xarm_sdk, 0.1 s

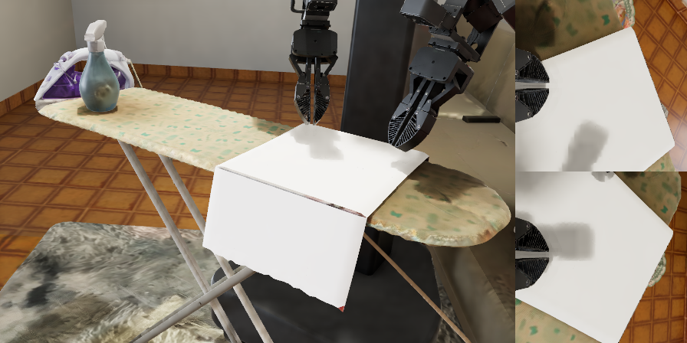R 232 27 52, 41 27 -87, 55 -83 0, 7. L 235 195 49, 45 -21 -87, -42 -91 0, 6. Camera 1006 416 336, -76 -49 -42, -56 83 4
right.set_servo_cartesian([231.9, 26.6, 52.5, -179.7, -29.3, 33.5])
right.set_gripper_position(53)
left.set_servo_cartesian([235.3, 194.9, 49.4, 179.8, -29.6, -25.0])
left.set_gripper_position(50)

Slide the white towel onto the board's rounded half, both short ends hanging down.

right.set_servo_cartesian([235.6, 6.1, 105.7, -179.8, -30.2, 32.9])
right.set_gripper_position(393)
left.set_servo_cartesian([239.6, 207.6, 102.1, 179.7, -30.4, -25.3])
left.set_gripper_position(391)
